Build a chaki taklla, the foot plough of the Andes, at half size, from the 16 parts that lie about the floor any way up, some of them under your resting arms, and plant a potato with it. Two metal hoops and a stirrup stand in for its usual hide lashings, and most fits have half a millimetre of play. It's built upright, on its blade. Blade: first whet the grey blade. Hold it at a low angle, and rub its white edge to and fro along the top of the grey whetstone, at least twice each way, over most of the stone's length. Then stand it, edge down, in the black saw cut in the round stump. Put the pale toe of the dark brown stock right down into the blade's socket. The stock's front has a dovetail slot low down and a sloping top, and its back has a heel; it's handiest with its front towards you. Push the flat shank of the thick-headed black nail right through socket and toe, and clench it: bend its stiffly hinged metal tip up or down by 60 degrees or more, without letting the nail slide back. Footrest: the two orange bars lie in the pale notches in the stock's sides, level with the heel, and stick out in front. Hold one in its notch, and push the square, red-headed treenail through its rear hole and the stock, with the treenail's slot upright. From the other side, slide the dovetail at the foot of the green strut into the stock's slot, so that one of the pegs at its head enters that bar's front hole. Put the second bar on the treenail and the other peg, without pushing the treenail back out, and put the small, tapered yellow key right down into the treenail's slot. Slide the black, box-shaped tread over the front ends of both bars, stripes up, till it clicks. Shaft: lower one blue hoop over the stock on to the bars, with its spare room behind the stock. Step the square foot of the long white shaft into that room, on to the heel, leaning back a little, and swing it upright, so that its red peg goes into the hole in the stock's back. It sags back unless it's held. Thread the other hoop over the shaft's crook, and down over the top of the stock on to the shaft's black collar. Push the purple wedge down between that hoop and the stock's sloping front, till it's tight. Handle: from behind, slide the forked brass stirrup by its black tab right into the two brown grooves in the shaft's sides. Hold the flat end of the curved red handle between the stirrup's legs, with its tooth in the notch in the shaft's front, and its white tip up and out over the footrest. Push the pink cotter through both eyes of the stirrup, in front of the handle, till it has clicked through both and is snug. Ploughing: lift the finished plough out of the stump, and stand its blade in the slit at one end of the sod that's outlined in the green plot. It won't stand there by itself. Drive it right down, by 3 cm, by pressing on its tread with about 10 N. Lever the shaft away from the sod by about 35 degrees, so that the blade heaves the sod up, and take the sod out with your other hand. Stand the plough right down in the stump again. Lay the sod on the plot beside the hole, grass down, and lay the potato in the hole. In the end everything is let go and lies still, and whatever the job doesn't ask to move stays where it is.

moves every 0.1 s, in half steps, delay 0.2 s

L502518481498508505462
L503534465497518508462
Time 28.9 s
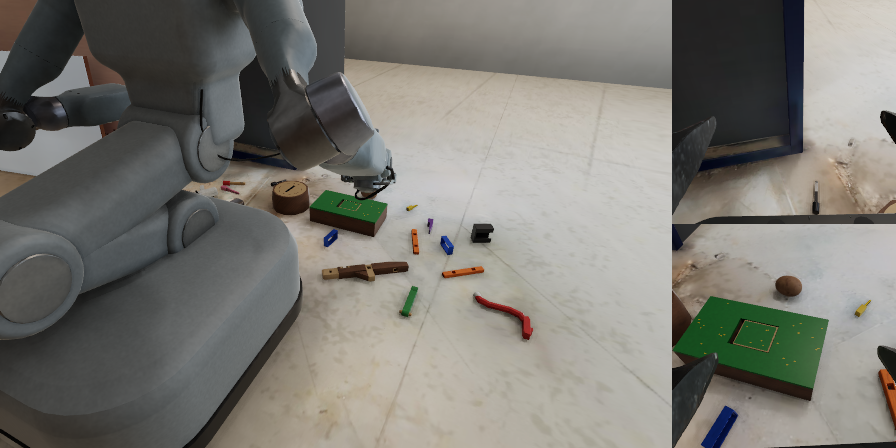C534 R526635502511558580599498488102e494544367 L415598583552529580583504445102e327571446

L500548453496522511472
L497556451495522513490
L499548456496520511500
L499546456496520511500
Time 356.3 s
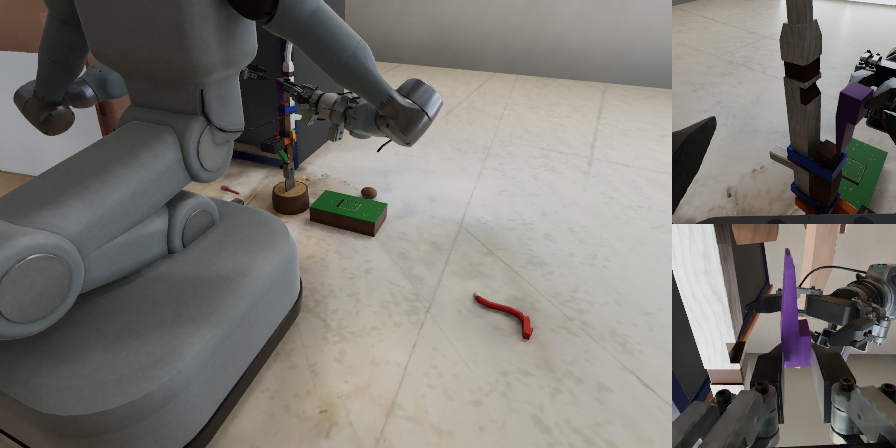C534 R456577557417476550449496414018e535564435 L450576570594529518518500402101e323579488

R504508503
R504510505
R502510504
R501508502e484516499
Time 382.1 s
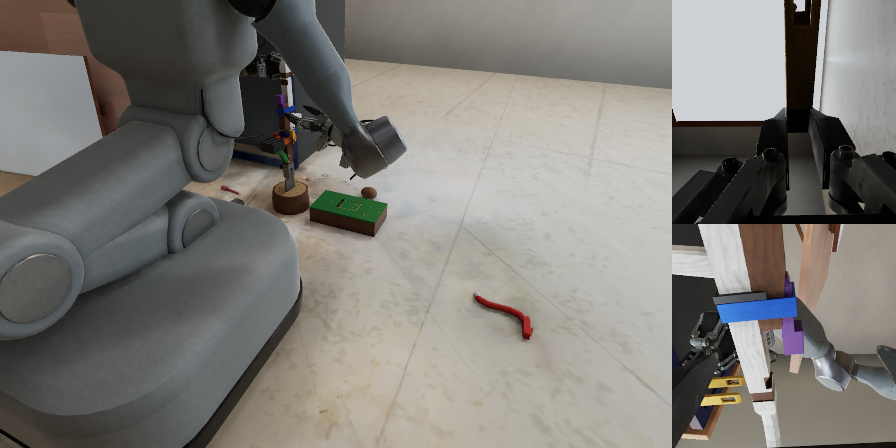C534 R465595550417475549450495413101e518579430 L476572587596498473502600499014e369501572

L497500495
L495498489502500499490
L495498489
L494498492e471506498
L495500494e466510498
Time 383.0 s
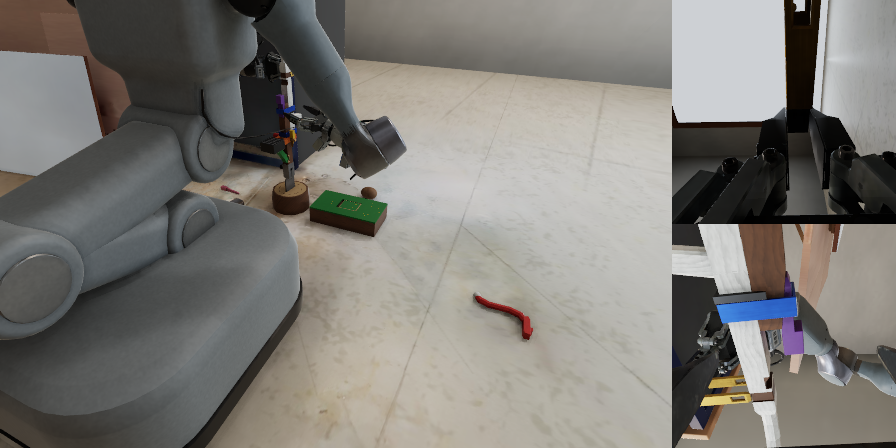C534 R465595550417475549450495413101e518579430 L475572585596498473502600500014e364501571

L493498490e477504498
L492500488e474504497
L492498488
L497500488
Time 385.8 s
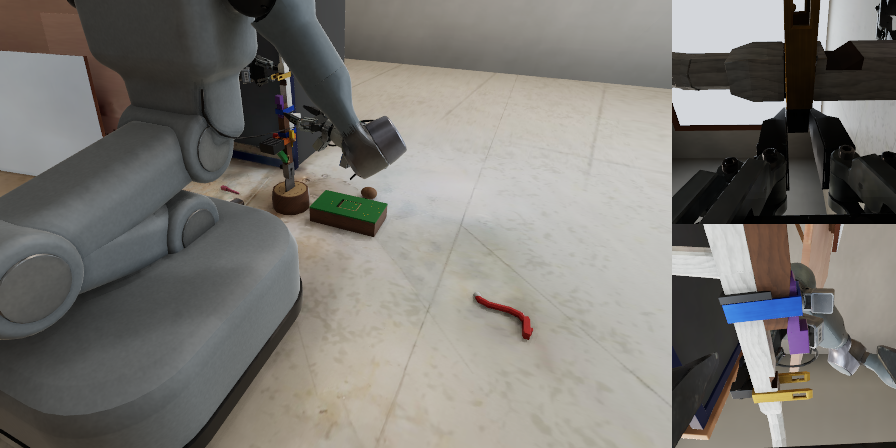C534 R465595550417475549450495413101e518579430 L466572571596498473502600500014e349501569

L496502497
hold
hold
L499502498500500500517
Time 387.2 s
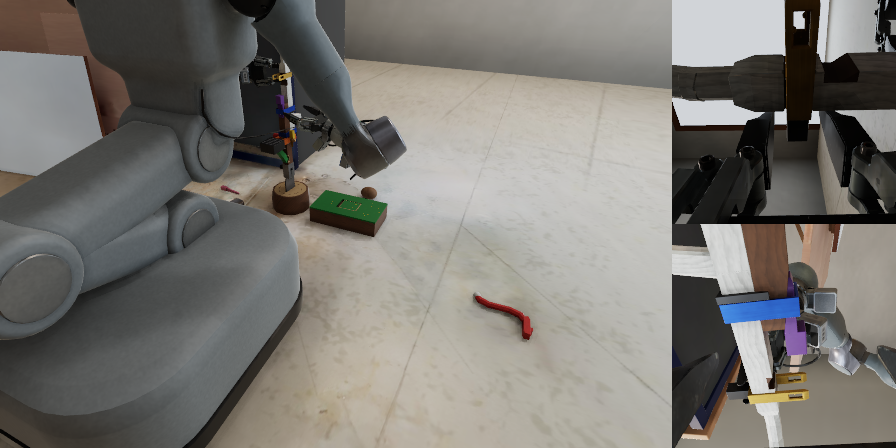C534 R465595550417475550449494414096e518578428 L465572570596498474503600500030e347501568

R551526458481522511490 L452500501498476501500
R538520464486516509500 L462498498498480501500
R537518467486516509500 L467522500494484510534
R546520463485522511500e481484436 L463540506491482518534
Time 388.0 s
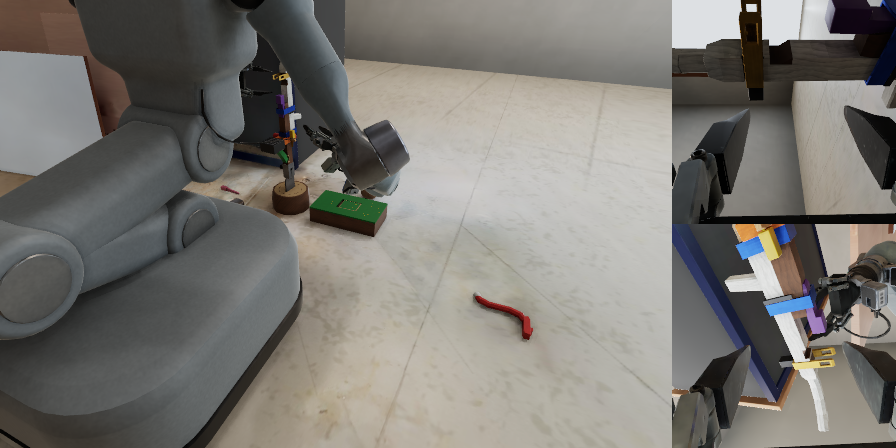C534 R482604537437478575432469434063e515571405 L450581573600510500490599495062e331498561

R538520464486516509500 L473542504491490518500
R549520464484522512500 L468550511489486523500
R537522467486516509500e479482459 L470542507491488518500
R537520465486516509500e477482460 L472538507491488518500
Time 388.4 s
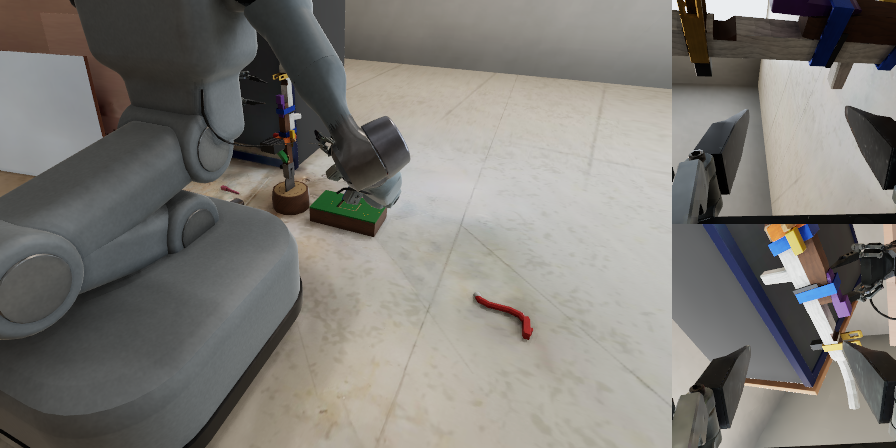C534 R492608530451482585426457448063e513567396 L444591575597525508476596486063e328496559

R548520462483522510500 L465552510489484523500
R537522465485516509500 L474540506491488518500
R537518465486516509500 L474542506491490518500e511486504
R551520463485522509500 L468552511489486523500e513484505
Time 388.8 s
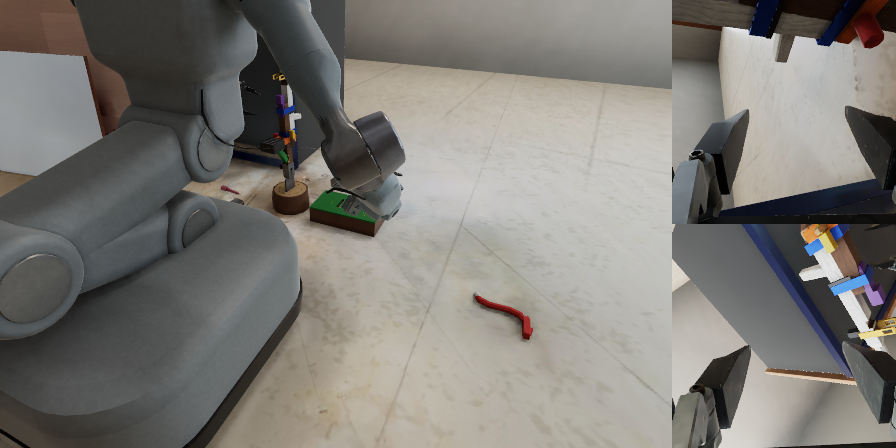C534 R500613523464489593424446464063e509561387 L438601577591539515465590477063e326494557

R537520465486516509500 L471542505492490519500
R537520465486516509500 L473540504491490518500
R548522462484520512500 L467552509489486523500
R537520467485516509500 L474542506492488519500
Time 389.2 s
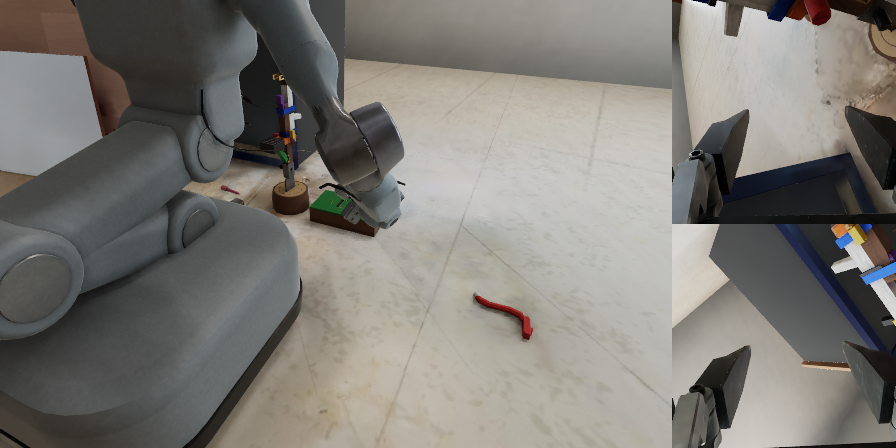C534 R509617517477496597424438479063e507556381 L432611579583553519455583467063e328492558

R537518467486516509500 L474542506491490518500
R546520463485520511500 L468552506488486521500
R537520467486516509500 L473544508492488519500
R537518467486516509500 L476542505492490519500
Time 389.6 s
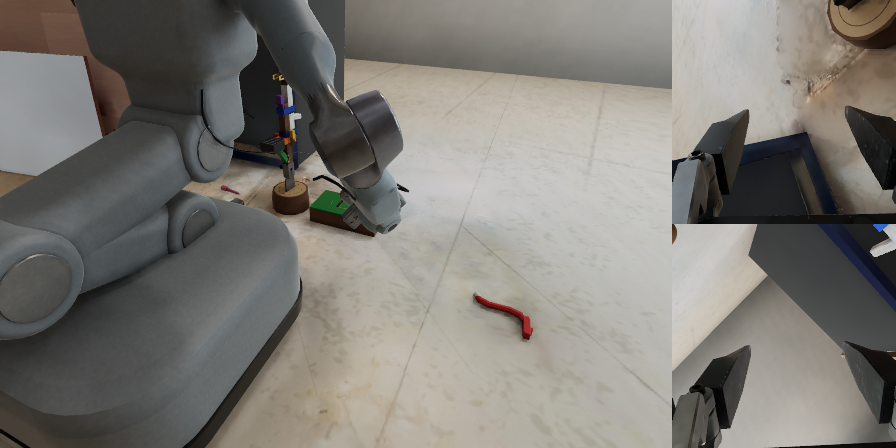C534 R519622510491505599428431497063e506550376 L426621581572566522446572456063e331491560

R548520462483520510500 L469550510489486523500
R537518467486516509500 L475542507491490518500
R536516468486516509500 L476542509492490517500
R546522463484520512500 L466554512489486523500
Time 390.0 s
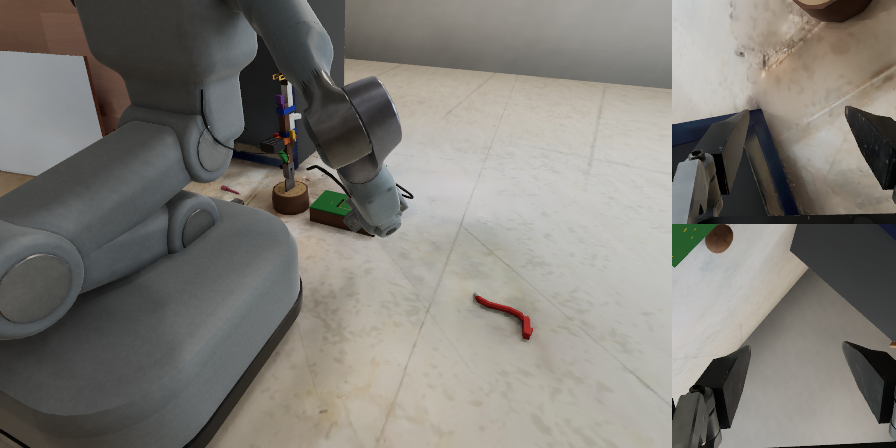C534 R528627501504517598434426516063e504544372 L419632583557579522440559446063e336492562

R536516468486516509500 L475542507491490518500
R538516469486516509500 L476540511492488517500
R546520463484520512500 L466554512489484523500e544514519
R538516469486516509500 L476542509491490518500e541512516
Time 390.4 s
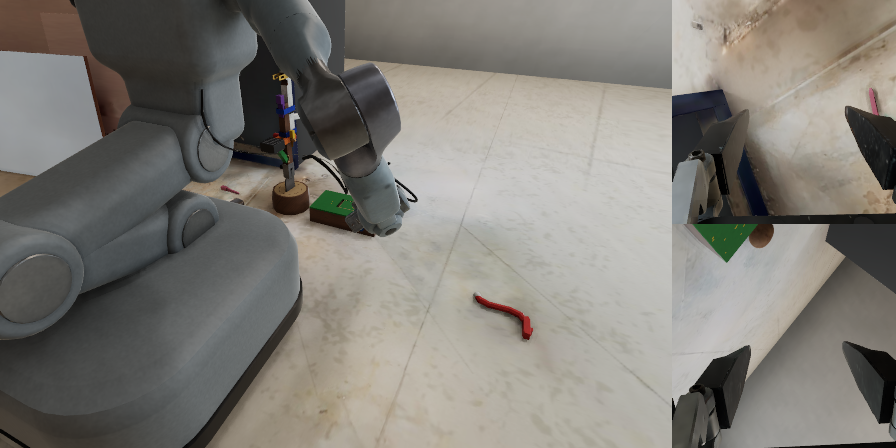C534 R536631495514527595442424530063e503540369 L413641585545587521438547437063e341494565

R536516470486516509500 L475542512493490519500
R545522463483520510500 L464554513490486525500
R536516470488514508500 L477544508491490518500
R537514471488514508500e513480498 L476542514492488517500
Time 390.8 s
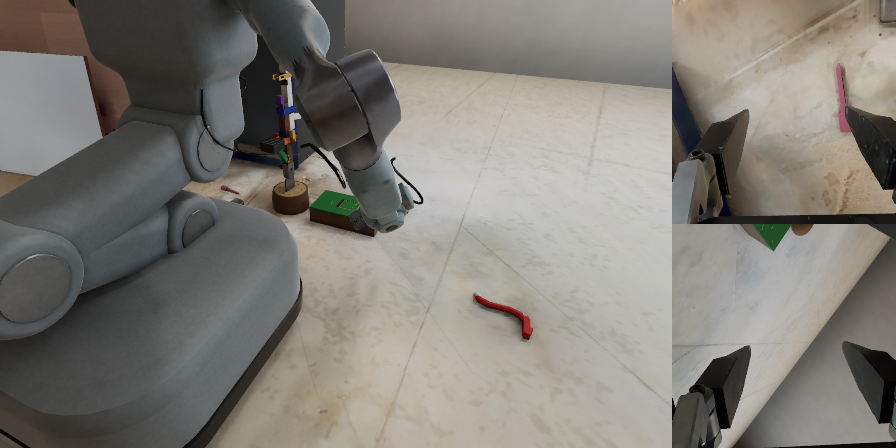C534 R545636488525539589454424547063e502536367 L406652586529594518438532428063e349497568

R548522462483520510500e515478499 L466554512489484523500
R536516470486516509500 L476542511492490517500
R535516470487516510500 L478538515494490516500
R546522463484520512500 L468546511490486520500
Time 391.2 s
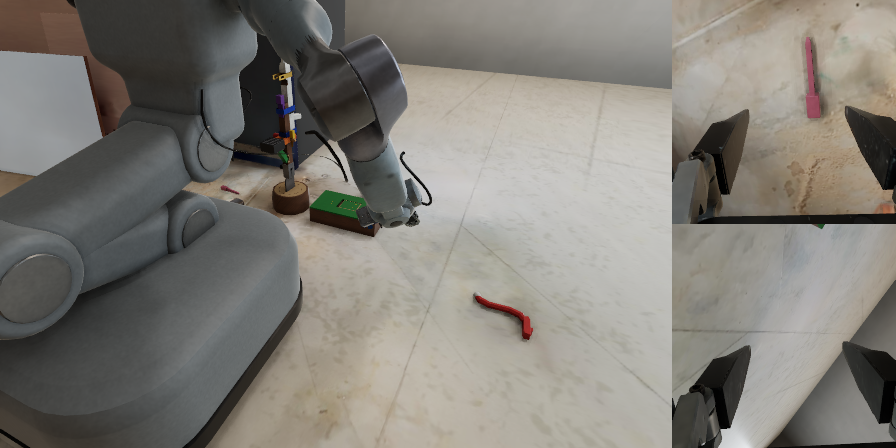C534 R554641480533550580466427560063e504533367 L400662588513598513441518421063e357503570

R540514472488516508500 L481538511492490515500
R538514473488516508500 L484528514496494511500
R544522462483520510500 L484524508496494511500
R539514470486514509500 L489518505497494508500
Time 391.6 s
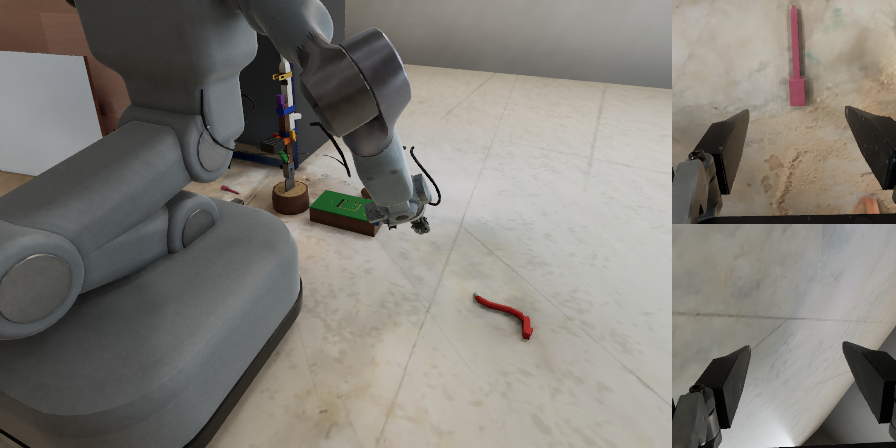C534 R563645473539560570480432570063e505532367 L394670590501600507446507416063e363509572

R538514473486514509500 L497508504
R548522462483520510500
R542516471488516508500
R544516472488516508500
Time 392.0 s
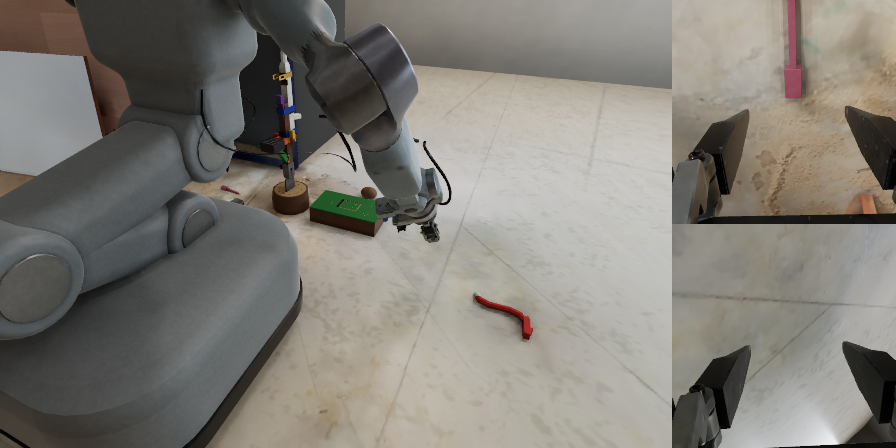C534 R571650465542571557496439579063e507531368 L392673591496600506448503415063e366512572

R550524461483520510500
R546514472486516507500e529500515
R544514472486516509500e531500519
R550522461484520512500
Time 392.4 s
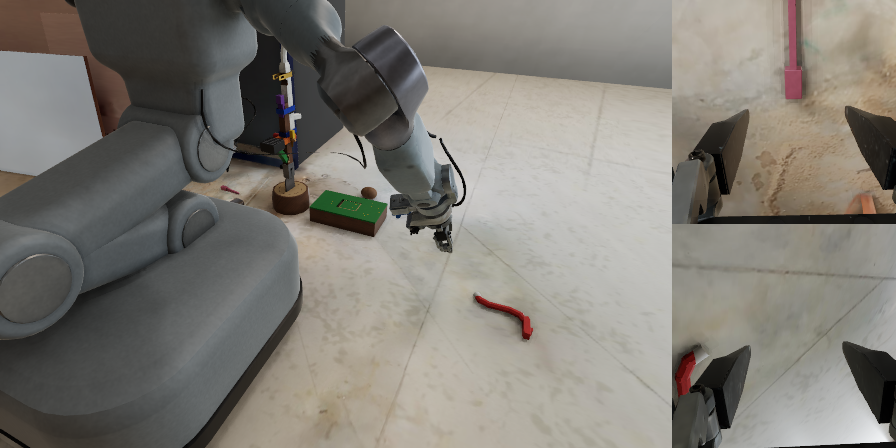C534 R580655457543580542512449585063e511533370 L393673591496600506448503415063e366512572

R545516468488516508500
R545516470487516506500
R547524460483520510500
R544516471486516509500
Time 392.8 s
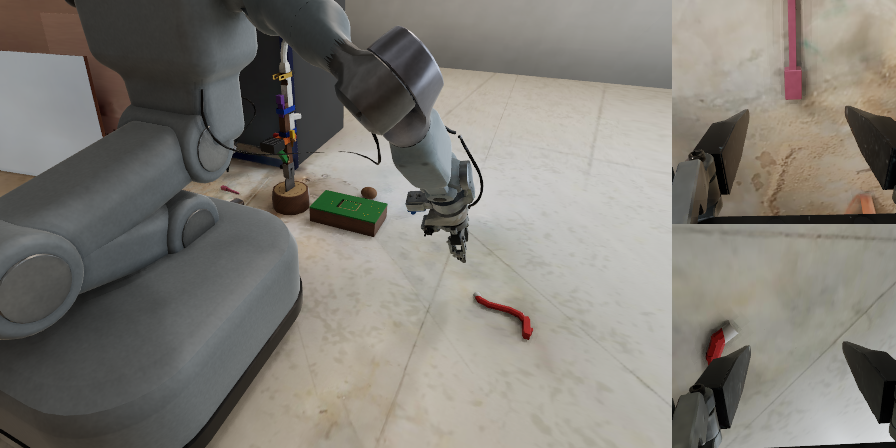C534 R588659450542586529525458587063e516534374 L393673591496600506448503415063e366512572

R545518468486518509500
R548524457483522510500
R545516468486516507500
R545518468486516509500
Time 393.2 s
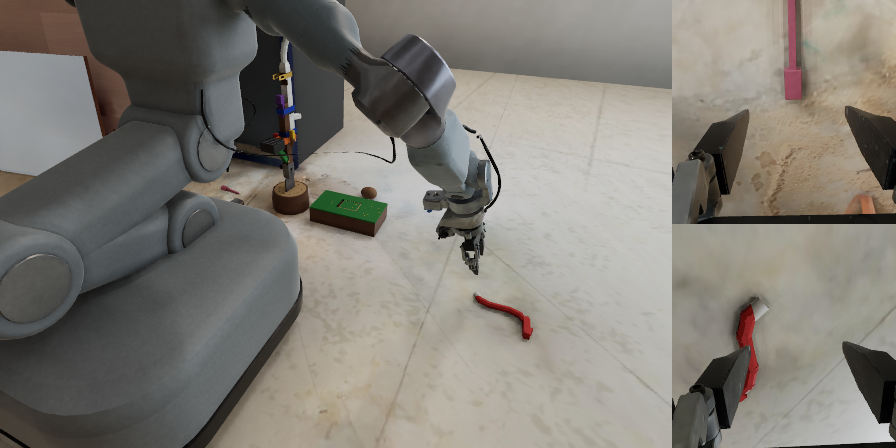C534 R596664442538592514541470586063e522537379 L393673591496600506448503415063e366512572

R545524459484520512500
R547516464486518507500
R540512472487514506500
R530514475490512507500
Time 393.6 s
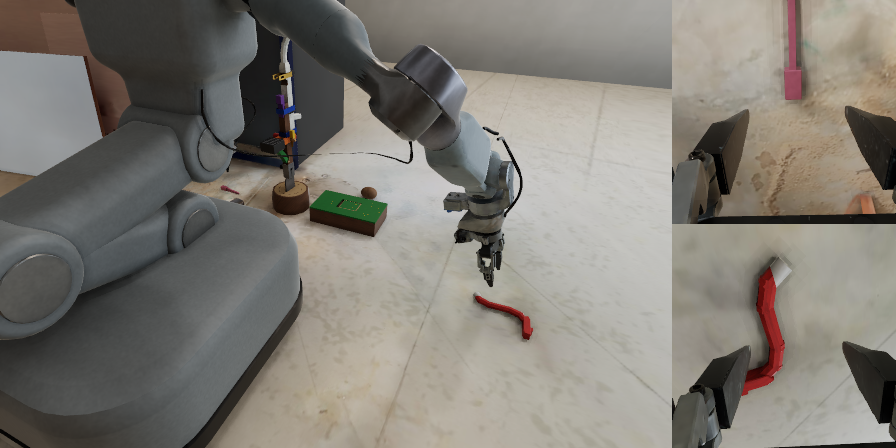C534 R605668435532595499553483583063e527541387 L393673591496600506448503415063e366512572

R530510479492512506500
R524508480494510505500
R519506484495508503500
R513508485495506503500
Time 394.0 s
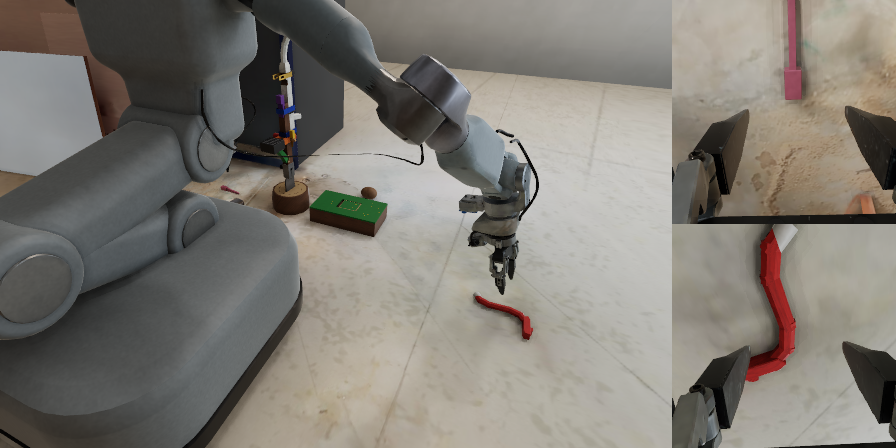C534 R610671430527596490561491579063e531546394 L393673591496600506448503415063e366512572

R508508489495504503500
R511506490495504503500
R509506491497504504500
R510506489497506504500
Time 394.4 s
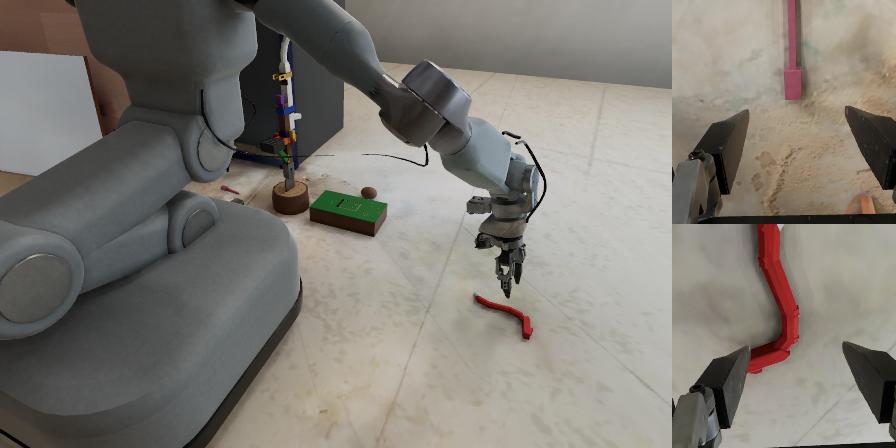C534 R613672428525596485564495577063e532548398 L393673591496600506448503415063e366512572

R506504490
R503502496
hold
hold
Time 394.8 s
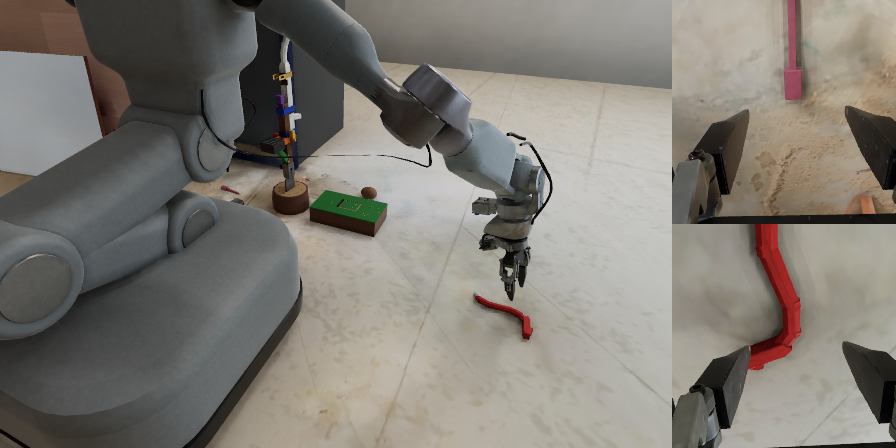C534 R615673426523596484566497575063e533550401 L393673591496600506448503415063e366513572

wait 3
L503526501498500501474
L503550501499500503474
L501560502501500502482
L500560504500500500495
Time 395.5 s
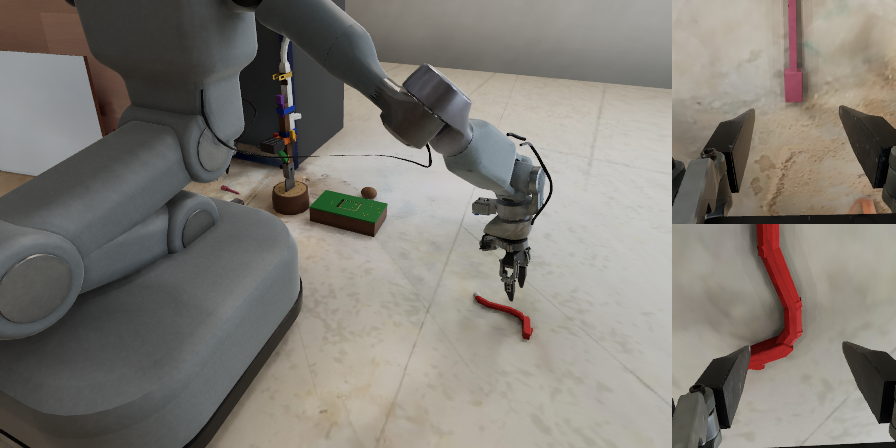C534 R615673426523596483566497575063e533550401 L393678590495600505448502415042e367517571

L501544506
L501528506
L502512504502500499463
L501504502500500500463
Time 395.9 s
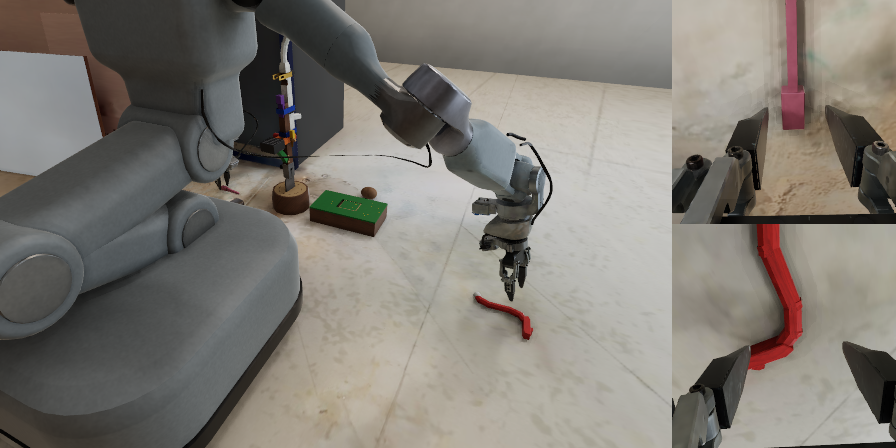C534 R615673426523596483566497575063e533550401 L393687591495600505448502414038e370525570

L503502501500500500475
L503502501500500500487
L502500499500502500487
L502500499500502500487
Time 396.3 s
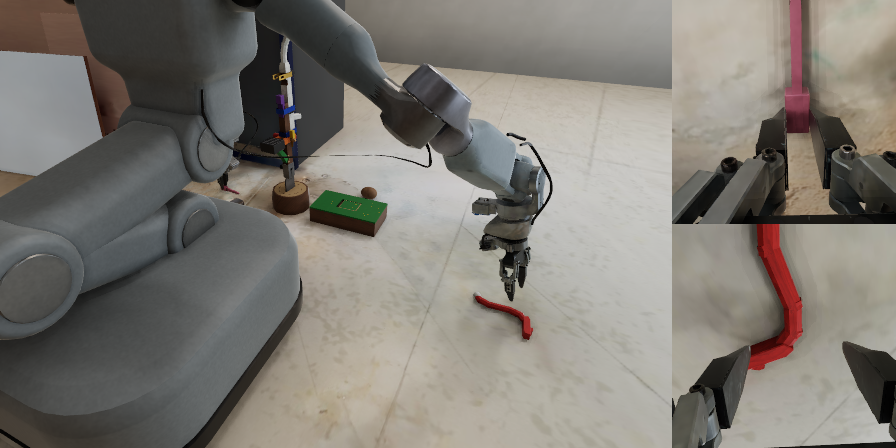C534 R615673426523596483566497575063e533550401 L393687591495600505448502414014e371525570

L502478499
L502456499
L500448504
L498454501
L496474497
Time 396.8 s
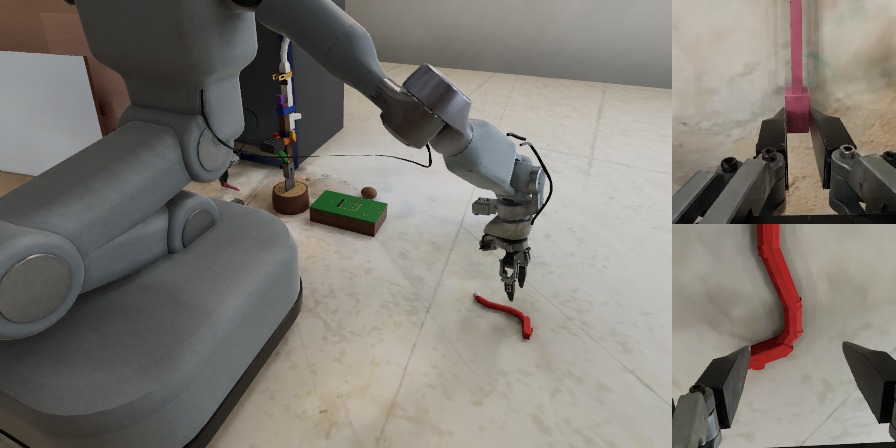C534 R615673426523596483566497575063e533550401 L393681591495600505448502415014e369521571

L497490499
L496498500
L495500503
L495500503
